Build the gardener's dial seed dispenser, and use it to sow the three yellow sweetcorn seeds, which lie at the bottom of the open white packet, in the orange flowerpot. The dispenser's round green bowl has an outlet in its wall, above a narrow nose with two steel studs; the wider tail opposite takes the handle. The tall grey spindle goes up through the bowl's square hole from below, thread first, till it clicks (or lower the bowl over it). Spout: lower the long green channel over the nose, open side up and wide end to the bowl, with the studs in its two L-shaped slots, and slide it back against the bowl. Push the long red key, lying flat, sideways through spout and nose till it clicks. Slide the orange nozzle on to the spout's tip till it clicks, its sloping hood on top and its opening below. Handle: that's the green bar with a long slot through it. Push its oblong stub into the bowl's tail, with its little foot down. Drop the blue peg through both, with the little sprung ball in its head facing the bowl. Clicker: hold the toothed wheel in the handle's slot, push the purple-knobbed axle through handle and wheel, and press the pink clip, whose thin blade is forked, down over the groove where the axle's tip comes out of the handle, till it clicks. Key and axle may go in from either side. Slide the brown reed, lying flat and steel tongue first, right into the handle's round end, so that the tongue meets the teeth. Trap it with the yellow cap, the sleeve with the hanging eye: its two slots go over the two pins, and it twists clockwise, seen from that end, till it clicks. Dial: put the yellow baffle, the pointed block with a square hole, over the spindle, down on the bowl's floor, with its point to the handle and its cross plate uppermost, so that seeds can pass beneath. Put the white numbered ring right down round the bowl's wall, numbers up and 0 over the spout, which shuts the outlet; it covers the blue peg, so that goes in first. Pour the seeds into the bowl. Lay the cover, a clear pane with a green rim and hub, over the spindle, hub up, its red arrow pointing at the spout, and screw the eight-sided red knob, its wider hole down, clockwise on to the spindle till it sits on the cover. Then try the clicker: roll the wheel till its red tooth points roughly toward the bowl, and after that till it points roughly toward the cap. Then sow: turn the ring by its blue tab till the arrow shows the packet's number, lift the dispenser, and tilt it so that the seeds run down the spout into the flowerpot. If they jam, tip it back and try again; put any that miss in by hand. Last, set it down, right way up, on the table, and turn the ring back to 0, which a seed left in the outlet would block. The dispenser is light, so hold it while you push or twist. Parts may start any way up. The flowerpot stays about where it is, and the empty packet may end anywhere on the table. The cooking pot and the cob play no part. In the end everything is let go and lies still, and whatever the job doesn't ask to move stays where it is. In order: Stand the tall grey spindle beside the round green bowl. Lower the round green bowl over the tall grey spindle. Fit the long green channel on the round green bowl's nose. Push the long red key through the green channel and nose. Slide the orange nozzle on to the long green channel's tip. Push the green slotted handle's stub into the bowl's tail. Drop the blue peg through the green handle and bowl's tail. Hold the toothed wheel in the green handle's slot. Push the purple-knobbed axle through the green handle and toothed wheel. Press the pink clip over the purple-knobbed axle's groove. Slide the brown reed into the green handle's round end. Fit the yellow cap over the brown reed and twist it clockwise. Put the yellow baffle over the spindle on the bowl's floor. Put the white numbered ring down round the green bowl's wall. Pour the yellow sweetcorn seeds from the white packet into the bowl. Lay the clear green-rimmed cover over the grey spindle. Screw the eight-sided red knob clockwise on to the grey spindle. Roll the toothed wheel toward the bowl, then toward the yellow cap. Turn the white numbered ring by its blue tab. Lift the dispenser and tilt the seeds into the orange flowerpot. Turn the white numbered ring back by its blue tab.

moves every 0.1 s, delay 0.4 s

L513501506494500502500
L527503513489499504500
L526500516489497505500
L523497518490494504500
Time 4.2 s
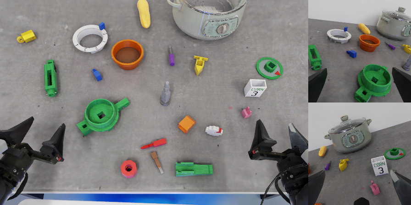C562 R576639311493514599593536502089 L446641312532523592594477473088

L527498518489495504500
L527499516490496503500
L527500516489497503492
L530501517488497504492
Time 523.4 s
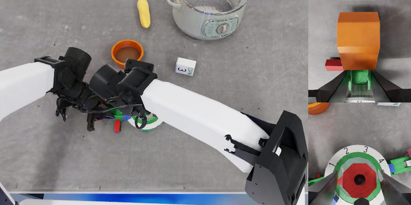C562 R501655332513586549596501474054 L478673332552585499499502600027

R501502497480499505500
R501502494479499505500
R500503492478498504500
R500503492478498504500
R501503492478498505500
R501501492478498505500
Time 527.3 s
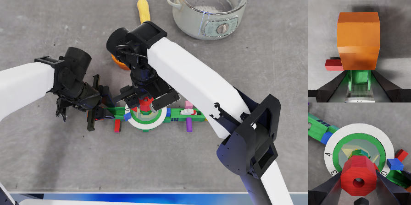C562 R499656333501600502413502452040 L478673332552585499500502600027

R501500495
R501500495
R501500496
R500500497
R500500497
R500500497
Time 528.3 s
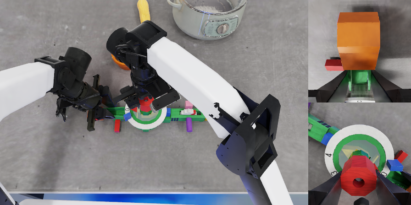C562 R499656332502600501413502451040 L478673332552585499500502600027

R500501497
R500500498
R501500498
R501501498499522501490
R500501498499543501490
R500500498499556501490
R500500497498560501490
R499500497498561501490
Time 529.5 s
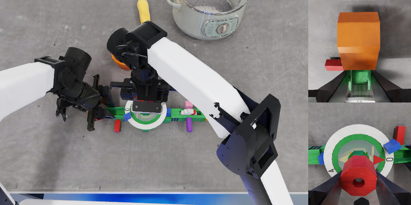C562 R500656333501600500401501517040 L478673332552585499500502600027

R496501498499561503490
R495501498499561503490
R494501499499561503490
R494500500500561503490
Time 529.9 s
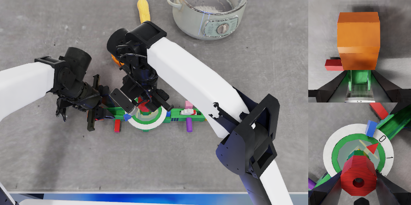C562 R501656333502600500432501573040 L478673332552585499500502600027

R494500501500561503490
R494500502501561503490
R495501502501561503490
R496501503501561502490
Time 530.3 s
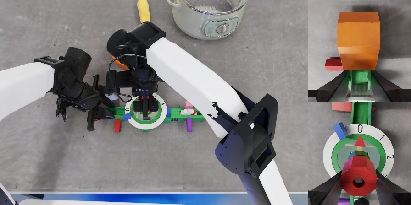C562 R503657332502600499509501600040 L478673332552585499500502600027

R496500504501562502490
R497500504501562502490
R497500505502562502490
R498499505502561501490
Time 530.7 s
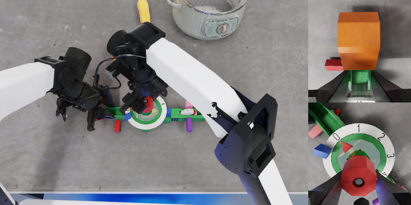C562 R502657330501600498574500568040 L478673332552585499500502600027

R498499505502561500490
R499500506502561500490
R500500506502562500490
R501500506502562500490
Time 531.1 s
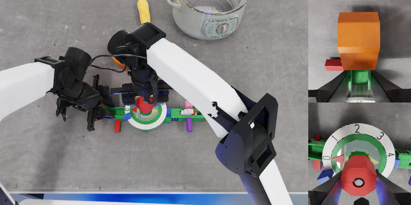C562 R501658329500600498600501509040 L478673332552585499500502600027

R502500505501562499490
R503500504501562499490
R503500503501562499490
R504500503500562498490
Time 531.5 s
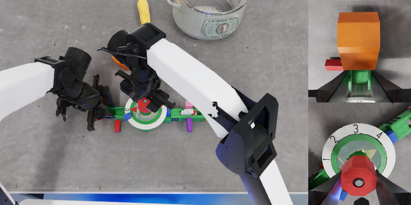C562 R499658329499600499573500432040 L478673332552585499500502600027

R504500501500561498490
R504500500499561498490
R504500500499562499490
R503500498499540499490
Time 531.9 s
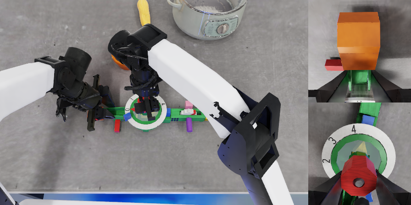C562 R498658330499600500507500400040 L478673332552585499500502600027

R503499498499519499490
R502499498500505499490
R502499498
R502499498
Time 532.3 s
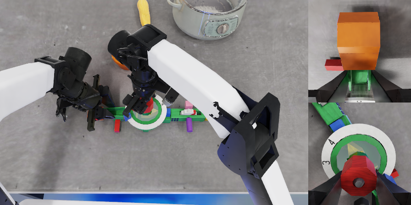C562 R498658332500600500441500419040 L478673332552585499500502600027

R502499497
R502499497
R502499498
R502499498
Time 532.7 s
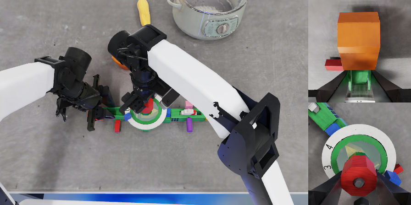C562 R499658332500600501433501426040 L478673332552585499500502600027

R502499498
R502499498
R502499498
R502499498
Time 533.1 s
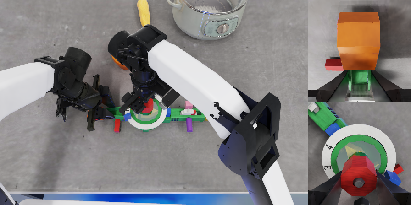C562 R499658332500600501433501426040 L478673332552585499500502600027

R501500499
R500500500
R500500499500500500516
R500500499500500500516
R500500500500500500514
R499499501
R498499502
R498500502
R498500502
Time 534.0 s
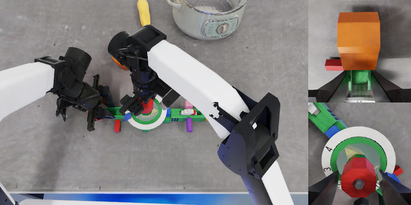C562 R499659331501600500433501426053 L478673332552585499500502600027

R500499501
R502499499500499501500
R501498500500476501500
R499498502502454501500
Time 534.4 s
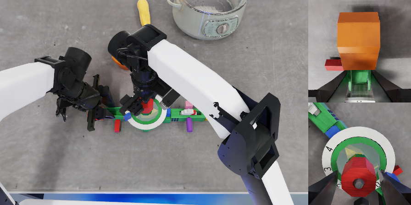C562 R499658331501600500433501426054 L478673332552585499500502600027

R499499503502441501500
R499500503502438501500
R498499503502436501500
R499499504503436501500
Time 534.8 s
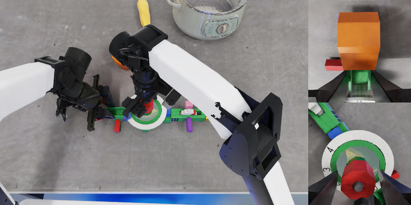C562 R500658330502600499446500416054 L478673332552585499500502600027

R499500503503436500500
R499501503503436500500
R499501504503436500500
R499501504503436500500
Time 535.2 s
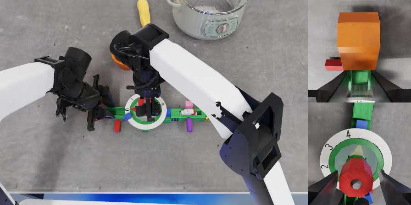C562 R500658329500600499518499402054 L478673332552585499500502600027

R498501505503435500500
R498500505503435500500
R498500505502458501500
R498500504502481501500
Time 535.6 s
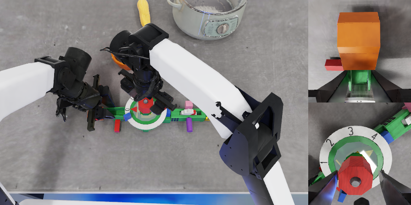C562 R501658329500600499582500443054 L478673332552585499500502600027

R497501505502495501460
R497501505502498501460
R497501505502499501460
R498501505503499501461
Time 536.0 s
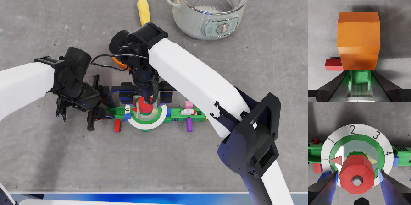C562 R502658329499600498600501503054 L478673332552585499500502600027

R498501505503499501461
R498501505502500501461
R498501505
R498501505
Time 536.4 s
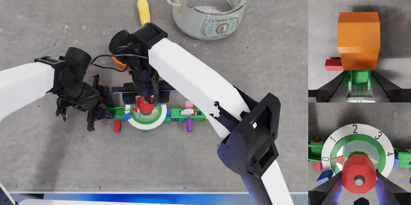C562 R502658329499600498600501505040 L478673332552585499500502600027

R498501505
R498501505
R498501505
R499501504
R500500503
R500501503
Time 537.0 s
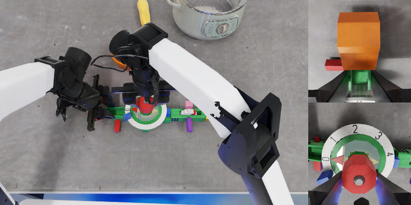C562 R502658329499600498600501505040 L478673332552585499500502600027

R500501503
R500500503
R500501503
R500501503
R500501503
R500501503
R500500503
R500501503
R500501502501519500490
R500501503501538500490
R500501503500550500490
R501501503500554499490
R501501502500555499490
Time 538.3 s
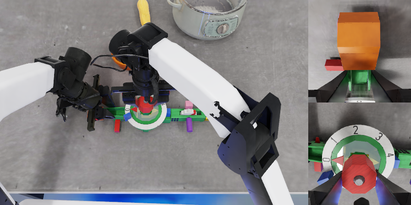C562 R501658329498600499600502503040 L478673332552585499500502600027

R502501502500555499490
R502501502500555499490
R502501502500556499490
R503501502500537499490
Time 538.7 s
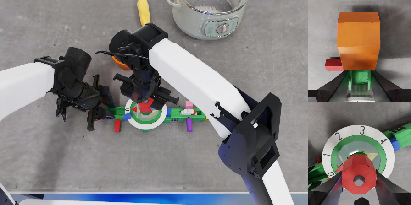C562 R500658329498600499585501448040 L478673332552585499500502600027

R503501502501518499490
R503501502501506499490
R503501502501503498490
R503501502501503498490
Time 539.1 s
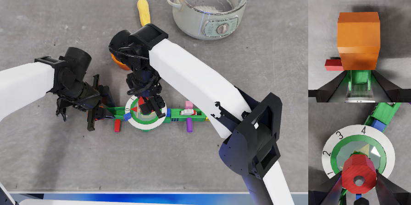C562 R499658330499600500539500408040 L478673332552585499500501600027

R503501502
R503501502
R503501502
R503501502
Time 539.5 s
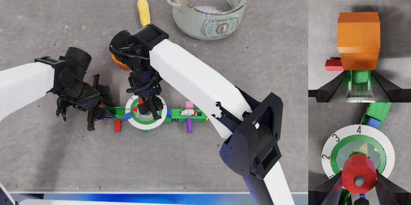C562 R499658330499600500531500405040 L478673332552585499500501600027

R503500502
R503501502
R503501501
R503501502
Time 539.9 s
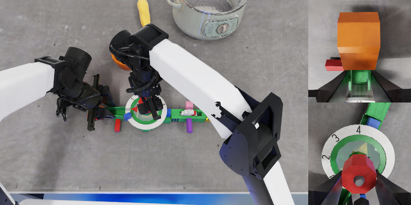C562 R499658330499600500530500404040 L478673332552585499500501600027

R502500501500501499490
R500500500500500500490
R500500500500500500514
R500500500500500500514
R500500500500500500512
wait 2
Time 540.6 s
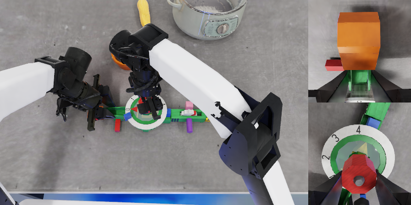C562 R499658330499600500529500404040 L478673332552585499500501600027

hold
hold
L500500500500500500514
L500500500500500500514
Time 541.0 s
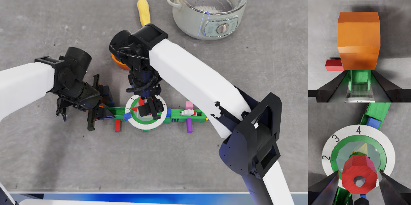C562 R499658330499600500529500404052 L478673332552585499500501600027

L500500500500500500512
L503498499
L504498499
L503499499
L504498499
R500485499501500501500 L495485499
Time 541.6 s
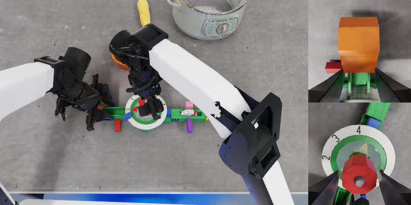C562 R499658330499600500529500404052 L477674332551586500499501600040

R500469498502500503500 L487471500501502499500
R514463498505504501500 L480465498508506502500
R528464498508508498500 L479468493513510505500
R538478501508511492485 L481475491514512508500
R541491503506511489485 L483481492514512508500
R530500502503508490491 L489488495510509506500
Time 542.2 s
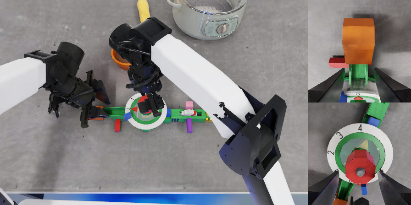C562 R500651330497600502529503404052 L473667332550587501499500600040

R529507501502509489485 L488488495511510506500
R531513501502510487486 L486486495513511508500
R523510502502508491492 L491489497510508506500
R516517502500507491485 L492490497510509506500
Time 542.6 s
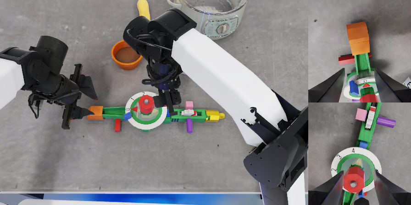C562 R512644330507599510518509402038 L466658330543590509511484598040

R512527501498507490486 L490488495511510508500
R510527501497506491492 L491488496510509507500
R508528501497506491500 L491488497510510508500
R506526501497506492500 L490489496509510508500
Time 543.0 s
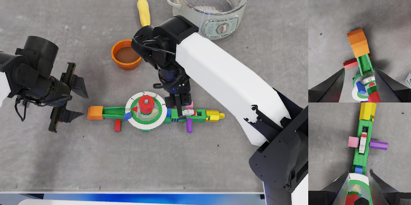C562 R521648330521597510509508401022 L461654328536592517522474594040

R505526500497505492500 L491488497509509508500
R504513500499503496500 L491488496509510508500
R503503500 L490489496509510509500
L491489496509510508500
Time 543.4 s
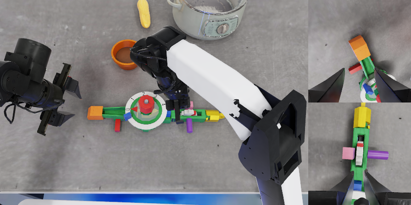C562 R525659330533594504503503400012 L457649326529593525534466588040

L496493499506507505500
R501498500 L497493500505506504500
L497493499505506504500
L497491499506506505500
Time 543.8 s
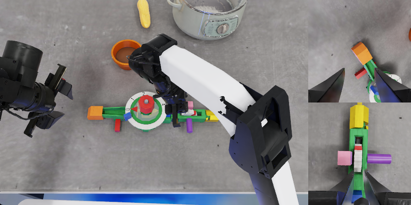C562 R525664330537593501500501400012 L452645324522592531546462580040

L497492499505506505500
L497493499505505504500
L497492499505505504500
L499494501504505503500
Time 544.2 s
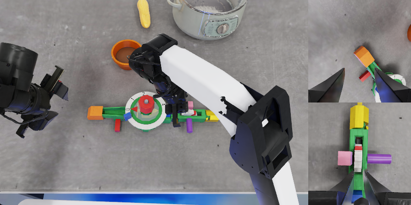C562 R526664330537593501499501400012 L450644323518592535552461576040

L501496502503504501500
L502496502502503500500
L503497502
L503496502
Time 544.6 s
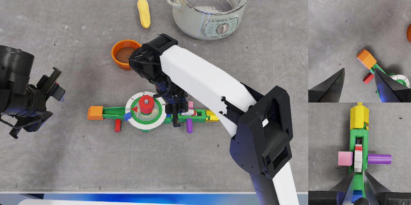C562 R526664330537593501499502400012 L448642322514591538558461572040

L503496503503501499500
L503496503503501499500
L503496503
L503496503
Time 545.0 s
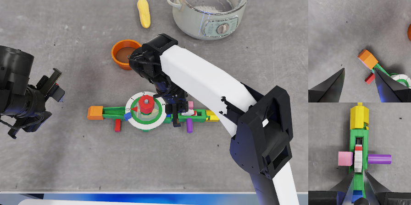C562 R526664330537593501499502400012 L448642322513592538560462571040

L503497503
L503498502
L502498502
L502497502
L502497502
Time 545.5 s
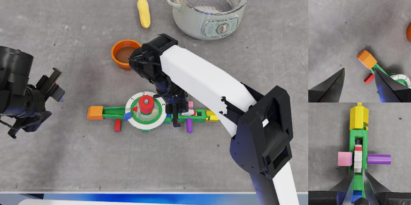C562 R526664330538593501499501400012 L448641322513591539560461570040

L502497502
L502497502
L502497502
L502498502
L502498501
L502499501
L501499500
hold
R501503500
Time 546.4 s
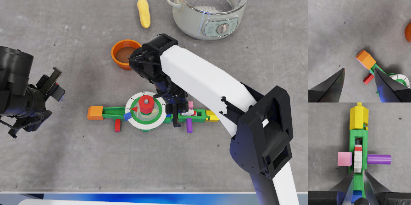C562 R526664330538593501499501400012 L448641323514591540560460570040

R502507500499500499500
R503509501
R504511502
R502509502
R499503502
R503501502
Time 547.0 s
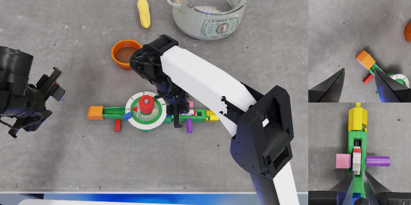C562 R527665329538592500499501400012 L448641323514591540560460570040

R506500502
R509499502
R510499502
R511500502
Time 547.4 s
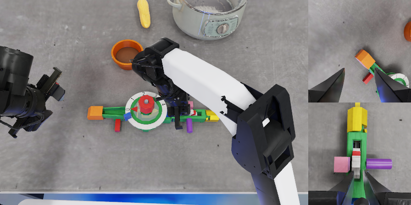C562 R528667329538592500499501400012 L448641323514591540560460569040

R510502502
R509504502
R506505502
R504506502
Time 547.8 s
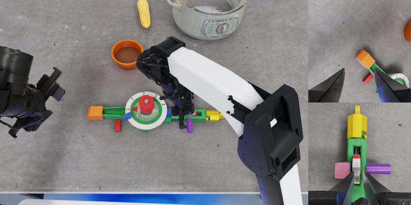C562 R530665329538593500499501400012 L448641323514591540560460569040

R503506501
R501504501
R499502502
R498501502
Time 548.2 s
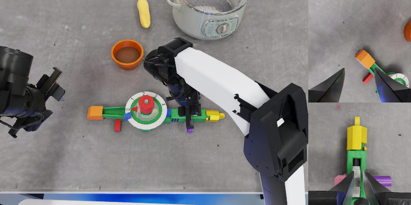C562 R535666329540592500498500400012 L448641323514591540560460569040

R502496501
R507492501
R506494501
R502498500
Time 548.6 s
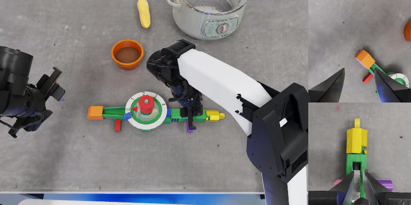C562 R536667329539592500499500400012 L448641323514591540560460569040

hold
hold
hold
R487498500
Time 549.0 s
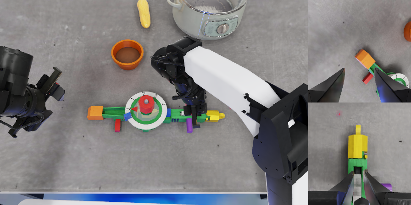C562 R538665330538592500498501400012 L448641323514591540560460569040

R475495500500500500500
R470498499
R473502497
R487508497
R498511498
R501509500
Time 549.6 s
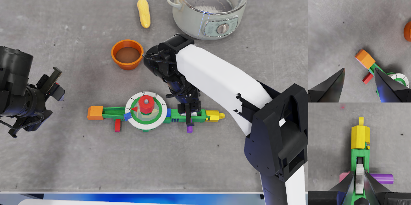C562 R532664331538592502500502400012 L448641323514591540560460569040

R499504501
R503501501
R507499501
R509498501
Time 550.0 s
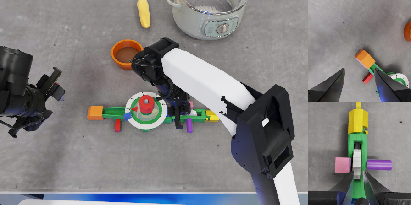C562 R528666329539592500500501400012 L448641323514591540560460569040

R510498502
R509500502
R508500502
R508501502
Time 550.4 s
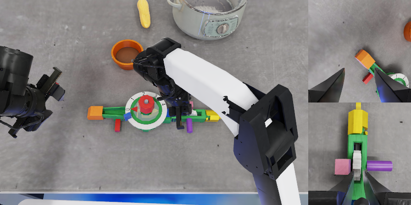C562 R528666329538592501499501400012 L448641323514591540560460569040

R508502502
R507504503
R506505503
R503503503
